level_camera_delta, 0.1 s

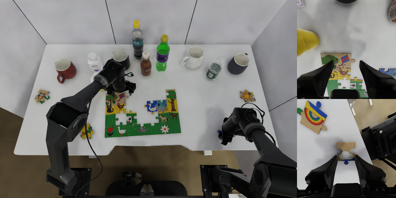R 345 816 184, 6 100 -4, -46 -1 -89, 49. L -127 815 381, 0 100 1, 100 0 7, 73. Camera 850, 0 92 40, 100 0 0

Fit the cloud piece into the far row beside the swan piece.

R499495502501500501494 L498494497499500500499
